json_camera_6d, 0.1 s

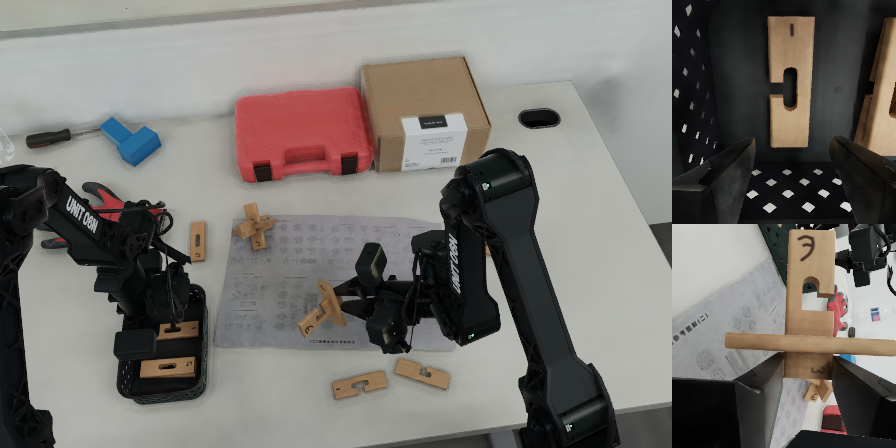R 8 121 920, -90 5 43, -29 -81 -51, 29. L -319 168 970, 0 57 82, 11 81 -57, 43. Camera 949, 0 -56 -83
{"right": {"position": [0.008, 0.121, 0.920], "rotation": [-0.319, 0.586, -0.745, -0.289, -0.809, -0.512], "gripper": 0.029}, "left": {"position": [-0.319, 0.168, 0.970], "rotation": [0.994, -0.088, 0.067, 0.111, 0.815, -0.569], "gripper": 0.043}}

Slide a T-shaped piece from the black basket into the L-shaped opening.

{"right": {"position": [0.008, 0.122, 0.921], "rotation": [-0.319, 0.587, -0.744, -0.289, -0.808, -0.513], "gripper": 0.000}, "left": {"position": [-0.319, 0.174, 0.980], "rotation": [0.995, -0.082, 0.066, 0.104, 0.816, -0.568], "gripper": 0.043}}
